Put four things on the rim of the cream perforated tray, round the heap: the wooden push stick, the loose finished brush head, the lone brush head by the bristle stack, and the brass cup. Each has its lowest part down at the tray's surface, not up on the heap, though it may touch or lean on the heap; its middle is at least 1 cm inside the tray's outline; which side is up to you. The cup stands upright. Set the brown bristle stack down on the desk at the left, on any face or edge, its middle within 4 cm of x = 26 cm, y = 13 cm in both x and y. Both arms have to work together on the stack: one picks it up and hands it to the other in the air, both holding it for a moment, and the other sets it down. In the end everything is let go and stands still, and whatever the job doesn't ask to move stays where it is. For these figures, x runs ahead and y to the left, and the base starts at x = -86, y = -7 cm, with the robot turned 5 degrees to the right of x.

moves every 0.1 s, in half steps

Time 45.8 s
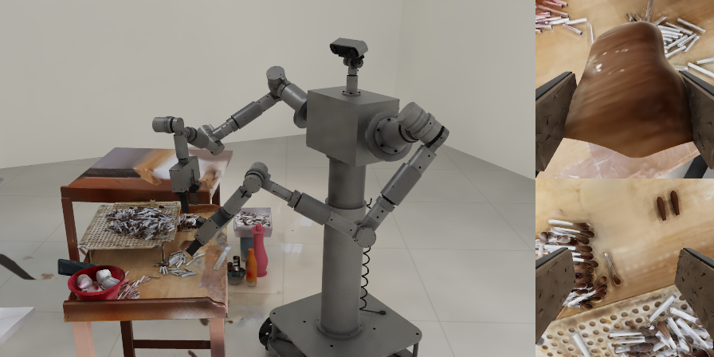C520 R432695697509600499472501404066e449660775 L445696623441577524538500593060e571677604 E500526

R466554543500442516500 L470534425499430506500
R474568533499454513500e506526552 L469542422498432508500
R489560519500476507500e515526530 L478552434500458504500
R499546506 L484556449499484502500
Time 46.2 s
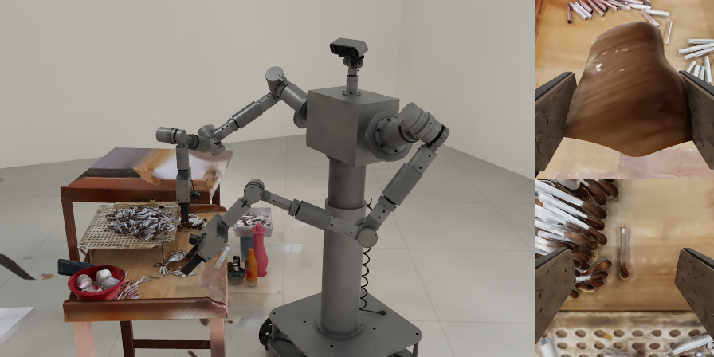C520 R426708704500600500506500400066e449664785 L438706607433574495493501600060e574681612 E500526

R500522500 L489546463
R500504500 L493534473
L496516486
L500504496
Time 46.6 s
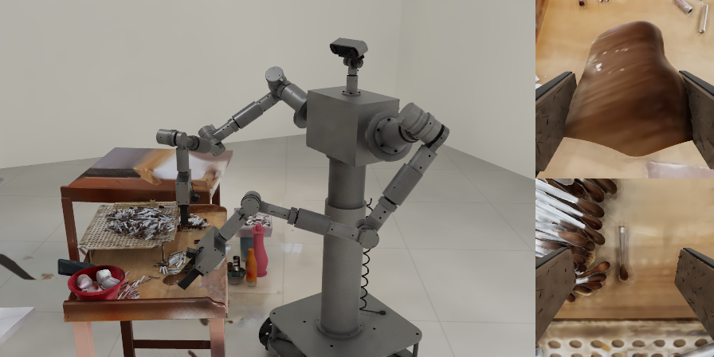C520 R426709704499600500505500400066e449664786 L437712602434575493491501600060e575681611 E500526

hold
hold
hold
R500500500500500500460 L499516502
R500500500500500500460 L499532502
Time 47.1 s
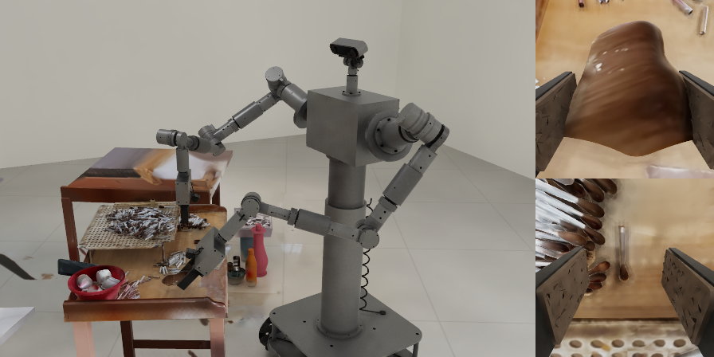C520 R426709704499600500505500400048e449664786 L437712601433574494491501600060e575681611 E500526

R500500500500500500470 L500534500503500499500
R500500500500500500488 L500526500
R503518499500498500495 L500514500
R505536499501496498500 L500504500
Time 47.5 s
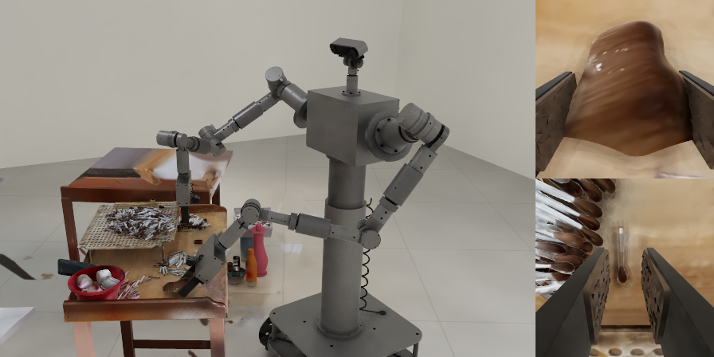C520 R426712704499600500506500400020e450665786 L437718601433574494491500600060e576682612 E500526

R506544501
R503544499
R502536501
R502526501
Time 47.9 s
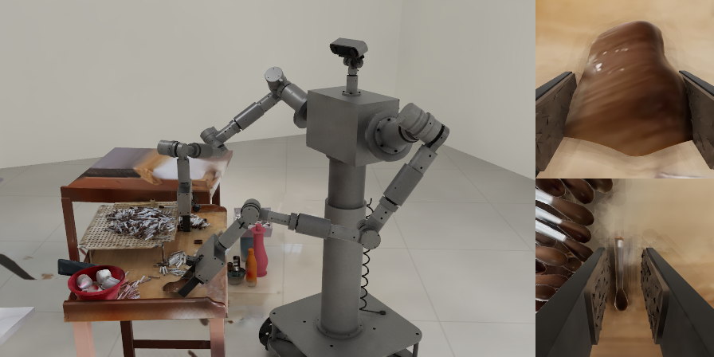C520 R427720704500600500507500400020e452667787 L437718601433574494491500600060e576682612 E500526

R500512500
hold
hold
hold
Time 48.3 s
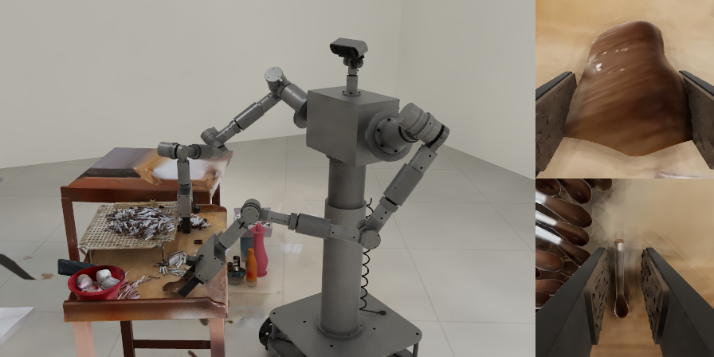C520 R427721704500600500507500400020e452668787 L437718601433574494491500600060e576682612 E500526

R500500500500500500481 L500500500500500500518
R500500500500500500481 L500500500500500500518
L500498500500500500507
hold
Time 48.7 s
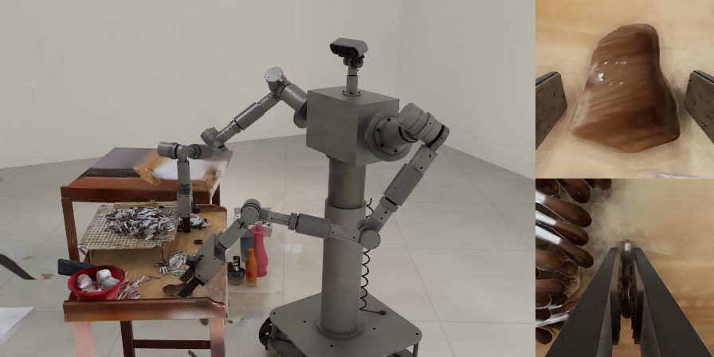C520 R427721704500600500507500400004e452668787 L437718601433574494491500600078e577682612 E500526

hold
hold
R506474501 L518480501
R515450502 L536462502
R538424502 L558442504
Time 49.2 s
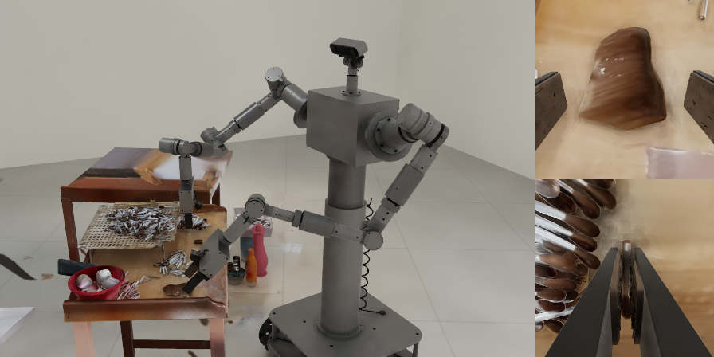C520 R430715704500600501507501400004e451667787 L442712602433574495492500600078e579683612 E500526

R558408504 L573428506
R519396516 L571434505
R475392527 L565442503
R430426552 L550456501
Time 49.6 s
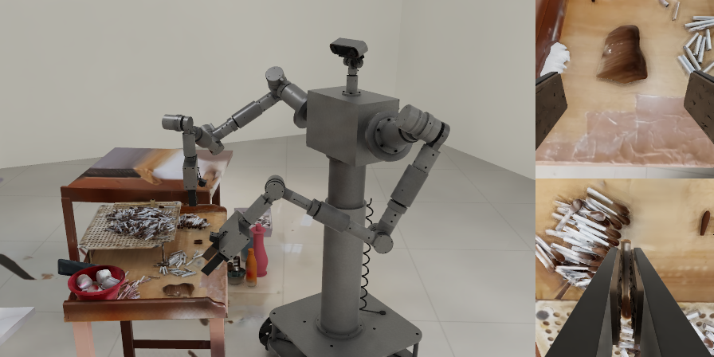C520 R431694708500600500508500400004e447662786 L456699603433574495492500600078e586686612 E500526

R408466569499498502497 L536466502
R409498572 L520484502
R419512562 L504494500
R447534543
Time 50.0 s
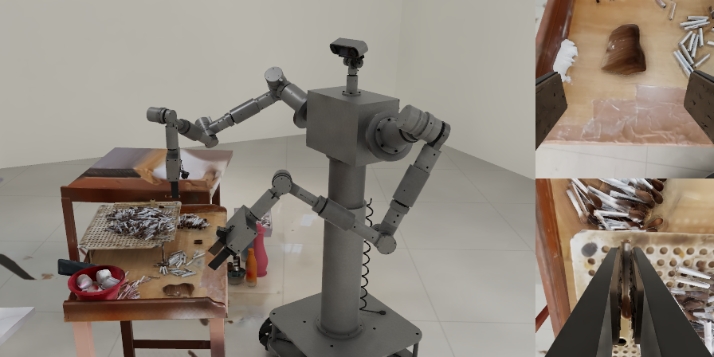C520 R414694721499600500509500400004e442659796 L460696603433574494491500600078e588686612 E500526

R470550527
R487546513
R496534507
R499516502
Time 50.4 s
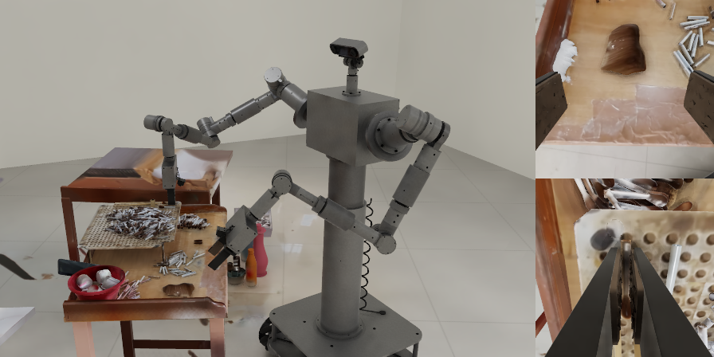C520 R411702724500600500508500400004e443660801 L459696603433574494491500600078e588686612 E500526

R500504500
hold
hold
R500498500500500500514
R500498500500500500514
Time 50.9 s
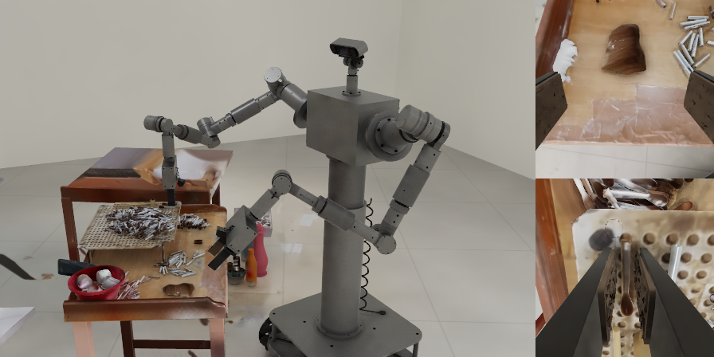C520 R411702724500600500508500400015e443660801 L459696603433574494491500600078e588686612 E500526

R502478501500500500506
R504456500
R521434501
R537422501
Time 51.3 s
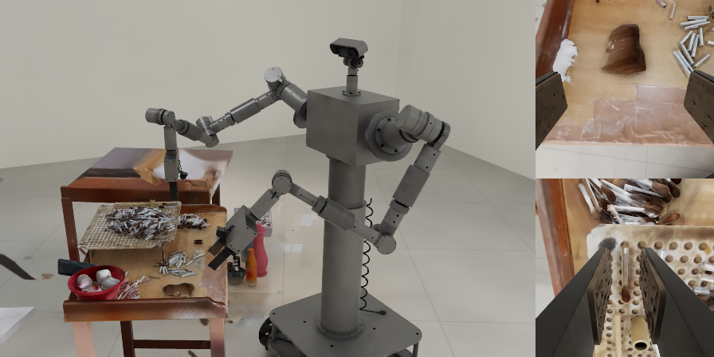C520 R413695724500600501508501400018e442659799 L459696603433574494491500600078e588686612 E500526

R543428502
R543440502
R536456502
R527466502
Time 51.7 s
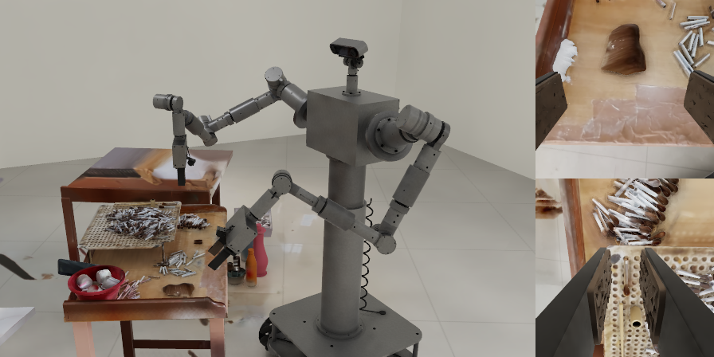C520 R422681725499600501508501400018e441657797 L459696603433574494491500600078e588686612 E500526

R513482501
R504494500
hold
hold
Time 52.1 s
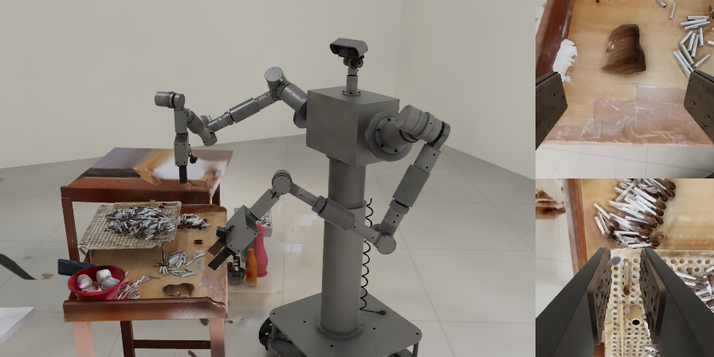C520 R423680725499600501508501400018e440656796 L459696603433574494491500600078e588686612 E500526

hold
hold
hold
hold
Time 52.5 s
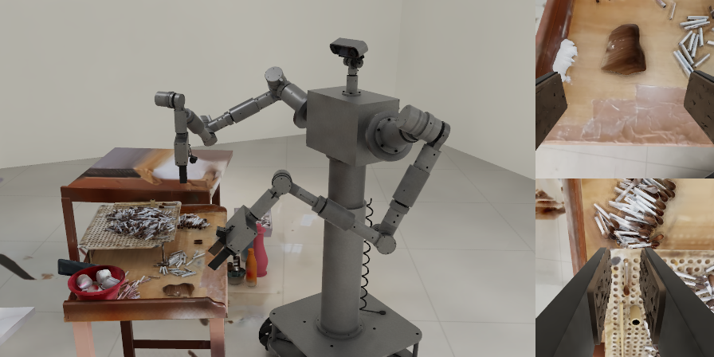C520 R423680725499600500508501400018e440656796 L459696603433574494491500600078e588686612 E500526

hold
hold
hold
hold
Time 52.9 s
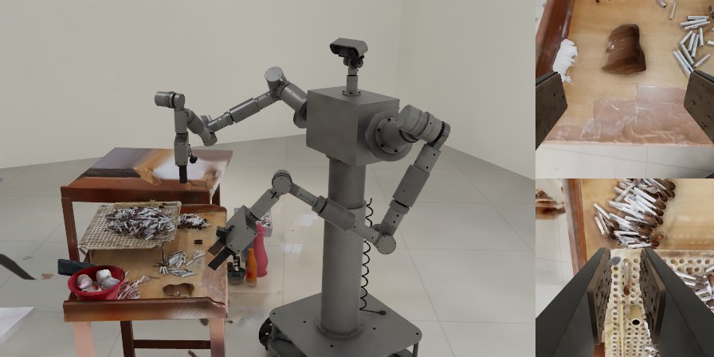C520 R423680725499600500508501400018e440656796 L459696603433574494491500600078e588686612 E500526

hold
hold
hold
hold
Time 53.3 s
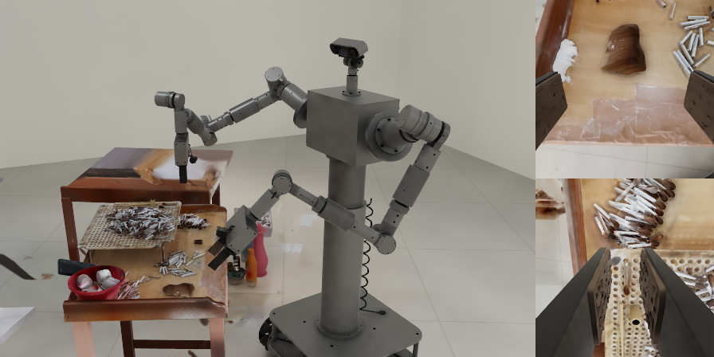C520 R423680725499600500508501400018e440656796 L459696603433574494491500600078e588686612 E500526

done
